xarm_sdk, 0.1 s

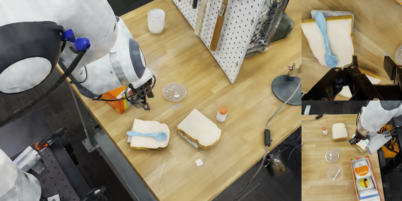R 491 27 119, 22 -19 -96, 76 65 4, 47. Camera 147 -454 944, 35 47 -81, 81 -59 0
arm.set_servo_cartesian([491.3, 27.4, 118.7, 177.4, 16.7, 129.5])
arm.set_gripper_position(452)

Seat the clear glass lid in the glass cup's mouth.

arm.set_servo_cartesian([532.4, 39.3, 101.2, 178.9, 10.9, 127.5])
arm.set_gripper_position(444)
